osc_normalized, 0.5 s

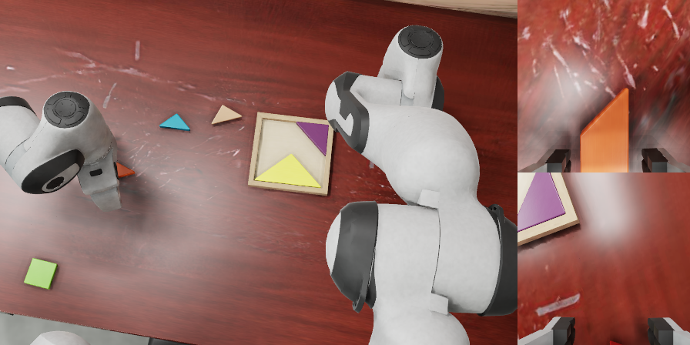R 659 -212 64, 0 -1 -100, 96 -27 0, 53. L 457 314 18, -1 -1 -100, -88 -47 1, 50. Camera 91 -64 1226, 33 6 -94, 19 -98 0

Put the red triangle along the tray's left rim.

[0.100, -0.332, -0.017, -0.006, 0.003, 0.284, -0.42, 0.002, 0.000, -0.004, 0.000, 0.000, 0.000, -0.28]
